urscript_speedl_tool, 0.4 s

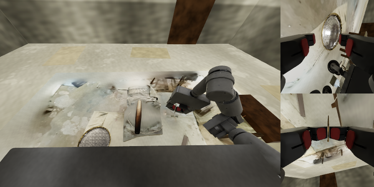R 287 615 386, 0 96 27, -93 -10 37, 1. L -554 893 69, 42 65 63, 37 -76 53, 106. Base. Camera 1007, 1 74 67, 100 -2 0

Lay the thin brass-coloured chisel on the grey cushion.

speedl(in_tool([0.011, 0.057, 0.002, -0.01, -0.02, -0.12]), a=5) # right
rq_move(255) # right
speedl(in_tool([0.000, 0.000, 0.000, 0.00, 0.00, 0.00]), a=5) # left
rq_move(0) # left
set_base([0.000, 0.000, 0.000])
